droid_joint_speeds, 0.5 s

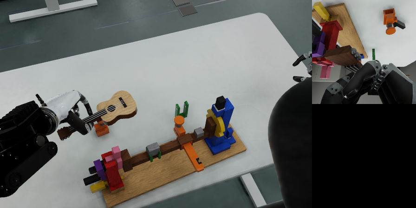R joints 44 -76 3 96 -31 -32 27, 441 -319 205, 44 90 -8, 89 -41 21, 32, tips -46 122 179, -51 176 197, -52 124 145, -72 130 134, -91 136 124. L joints -81 56 5 -96 52 -4 17, 449 208 178, -5 -74 -67, 100 -5 -1, 17, tips 52 115 185, 55 170 196, 55 125 144, 76 130 135, 96 133 126. Camera -14 172 858, 56 -15 -82, -26 -97 0

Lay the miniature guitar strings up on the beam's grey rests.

[0.00, 0.00, 0.00, 0.00, 0.00, 0.00, 0.00, 0.61, 0.000, 0.000, 0.000, 0.000, 0.000, 0.000, 0.000, 0.000, 0.000, 0.000, 0.000, 0.000, 0.000, 0.000, 0.000, -0.06, -0.07, -0.03, -0.10, -0.06, 0.01, 0.14, 1.00, 0.000, 0.000, 0.000, 0.000, 0.000, 0.000, 0.000, 0.000, 0.000, 0.000, 0.000, 0.000, 0.000, 0.000, 0.000]
